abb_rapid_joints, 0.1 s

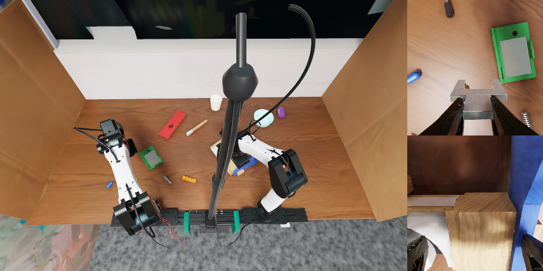R joints 31 92 60 -56 12 88, 263 -144 79, 13 -15 -98, -86 -51 -4, 72. L joints 26 69 68 -66 1 -1, 240 370 215, 36 18 -92, 46 -89 0, 19. Camera -184 42 995, 55 -2 -84, -2 -100 1
T_ROB_R: MoveAbsJ [30.5,92.4,60.3,-55.7,11.6,88.4], vmax, fine, tool0;
T_ROB_R: g_MoveTo 72.0;
T_ROB_L: MoveAbsJ [25.9,69.1,68.4,-66.3,0.8,-0.6], vmax, fine, tool0;
T_ROB_L: g_MoveTo 19.1;

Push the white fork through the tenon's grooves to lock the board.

T_ROB_R: MoveAbsJ [29.4,93.2,57.2,-53.9,11.9,87.2], vmax, fine, tool0;
T_ROB_R: g_MoveTo 54.0;
T_ROB_L: g_MoveTo 5.4;
